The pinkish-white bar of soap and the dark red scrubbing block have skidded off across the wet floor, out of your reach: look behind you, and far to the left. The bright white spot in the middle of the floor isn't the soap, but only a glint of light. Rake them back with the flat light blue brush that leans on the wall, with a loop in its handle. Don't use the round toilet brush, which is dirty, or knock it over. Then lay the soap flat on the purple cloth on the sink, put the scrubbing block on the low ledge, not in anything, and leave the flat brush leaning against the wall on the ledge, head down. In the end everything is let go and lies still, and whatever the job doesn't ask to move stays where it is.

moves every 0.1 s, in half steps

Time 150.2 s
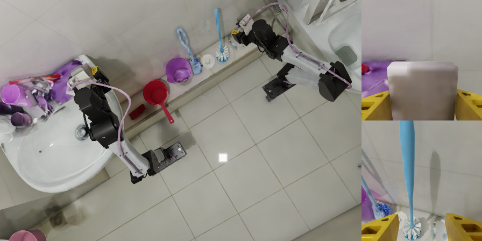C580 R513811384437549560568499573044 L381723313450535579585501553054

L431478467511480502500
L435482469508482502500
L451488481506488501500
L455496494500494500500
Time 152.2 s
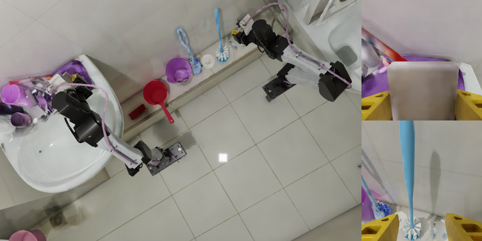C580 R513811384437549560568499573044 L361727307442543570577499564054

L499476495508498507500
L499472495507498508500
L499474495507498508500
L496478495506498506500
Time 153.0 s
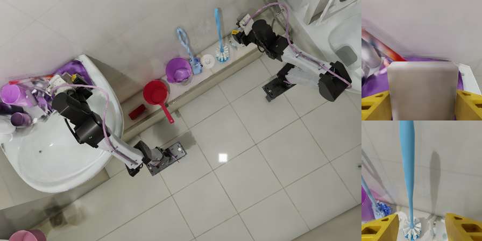C580 R513811384437549560568499573044 L362725306442542570577499564054

L496486500506500506500
L498480499505500507500
L498480496505498507500
L498476496507498508500
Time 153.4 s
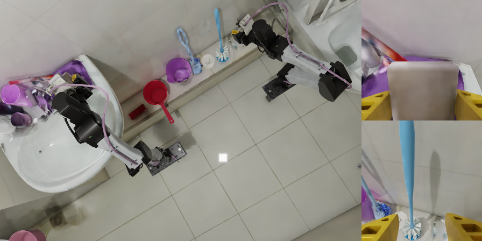C580 R513811384437549560568499573044 L362726306442542570577499564054

L498480496506498506500
L498480496506500506500
L503478495508500510490
L509478496512500512490
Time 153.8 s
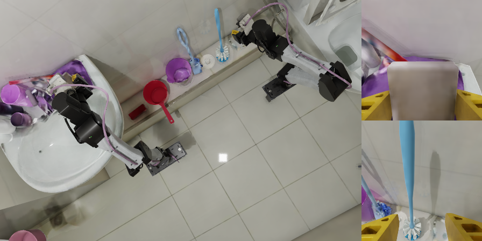C580 R513811384437549560568499573044 L362726306442542570577499564054

L510486499510500511490
L509478501514502513490
L505474503514500513490
L501482505512500512490
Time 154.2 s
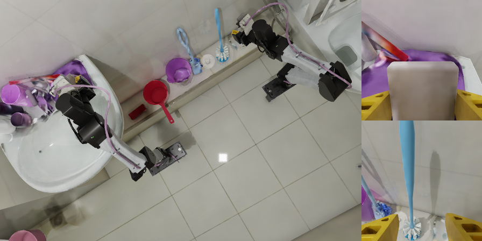C580 R513811384437549560568499573044 L363729306443542570577499564054

L500486507510500511490
L500488504510500511490
L501480503512500512490
L500470500512498512490
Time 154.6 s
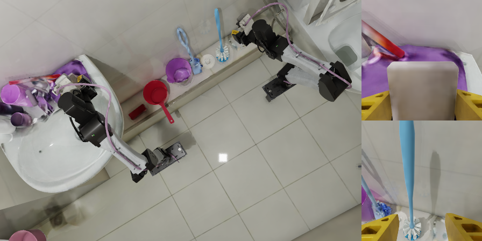C580 R513811384437549560568499573044 L363733307443543570577499563054

L501464498512498512490
L498472499509498508490
L496478500508500507490
L495484501506500506490
L492486502504500505490
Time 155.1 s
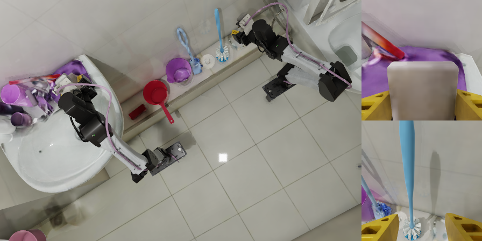C580 R513811384437549560568499573044 L363732307443542570577499563054

L494486503504500505521
L494486503504500505521
L494486503504500505514
L494488503504500505500
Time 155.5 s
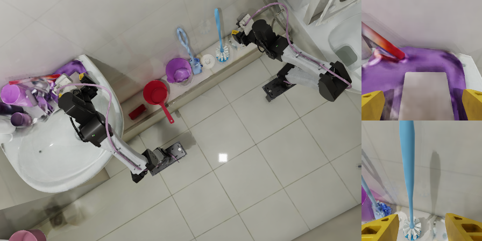C580 R513811384437549560568499573044 L363732307443542570577499563073

L494488503504500505500
L494488503
L494488503
L494488503
L494488503
L494488503
L494488503504500505500
L494488503
L494490503
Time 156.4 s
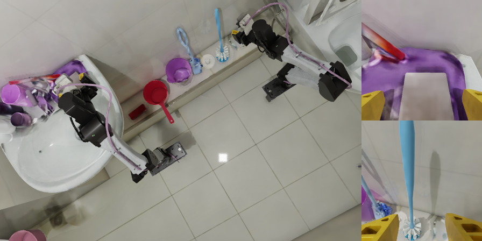C580 R513811384437549560568499573044 L363732308443542571577499563073

L494490503
L494490503
L494492503
L494492503
L494492503
L495492501
L495492501
L495492501
L495492501
L495492501
L495494501
L496496502
hold
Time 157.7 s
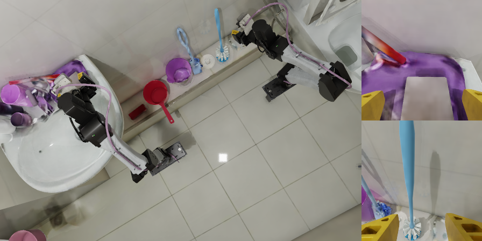C580 R513811384437549560568499573044 L362731308442540571577499564073

hold
L513486482502500501500
L527472465504500505500
L535470456
L544470449
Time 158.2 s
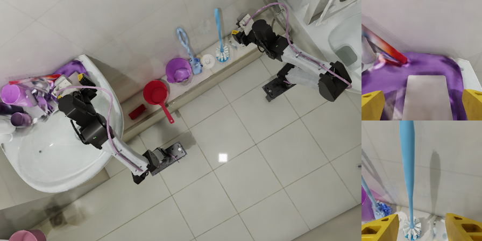C580 R513811384437549560568499573044 L364728305441538572577499564073

L553472436504498505500
L557478434504498505500
L546488446
L541496454502498501500
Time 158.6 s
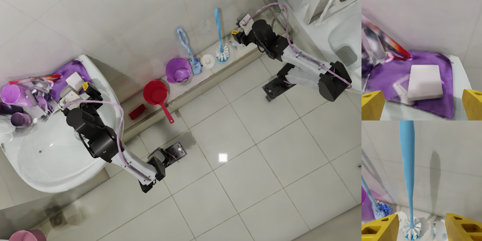C580 R513811384437549560568499573044 L372722297440531573577499564073

L530504464
L526512467497498498500
L521508473
L521508473
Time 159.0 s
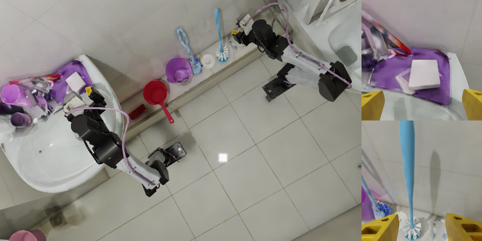C580 R513811384437549560568499573044 L375722293439530574577499564073

L519506476498498499500
L519508476
L516508481
L511508485
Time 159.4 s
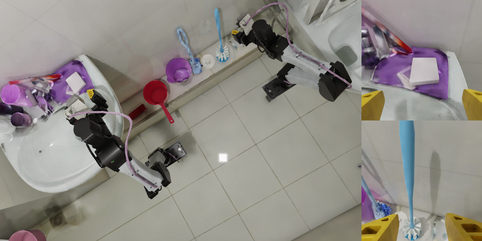C580 R513811384437549560568499573044 L377721291439529574577500564073

L501510494
L497508501497500498500
L494506506
L495506509
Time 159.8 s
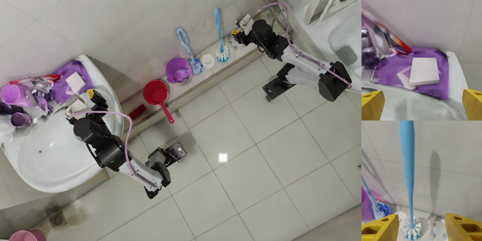C580 R513811384437549560568499573044 L376721291439529574577500564073

L497504505
hold
L505498496
L505498496
L505498496
L505498496
L505496496
L505498496
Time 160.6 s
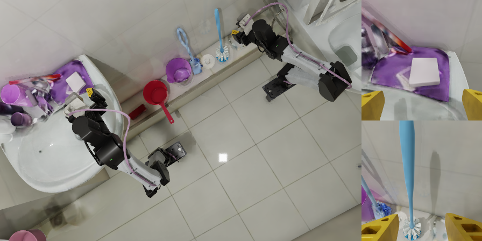C580 R513811384437549560568499573044 L376722292439530574577500564073

L505498496
L505500496
L505500496
L505500496
L505500496
L505500496
L505500496
L504500498
L504500498
